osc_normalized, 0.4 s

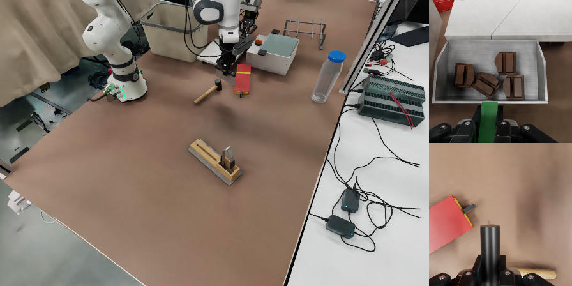R 450 -319 157, 3 -8 -100, -16 -98 8, 21. L 318 177 42, -1 -62 -79, -100 1 0, 19. Camera 862 -1147 851, -31 50 -81, 88 48 -3

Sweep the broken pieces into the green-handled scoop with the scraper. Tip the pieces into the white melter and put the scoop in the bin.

[0.111, -0.351, -0.005, -0.006, -0.007, -0.040, 0.99, 0.000, 0.000, 0.000, 0.000, 0.000, 0.000, 1.00]
